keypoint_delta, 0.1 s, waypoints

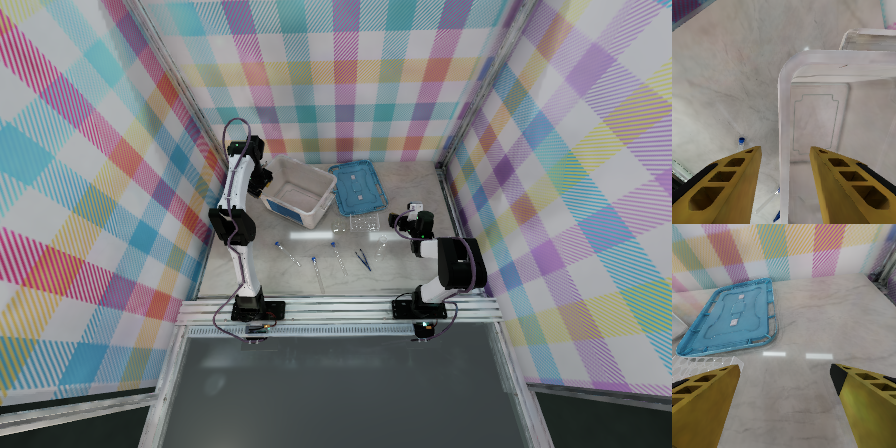R 282 877 559, -16 45 88, 99 13 11, 93. L -313 759 609, -10 98 15, 48 -8 87, 46. Camera 963, -1 86 51, 100 2 0

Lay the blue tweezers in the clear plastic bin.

R500500500 L494530507500499502504501510
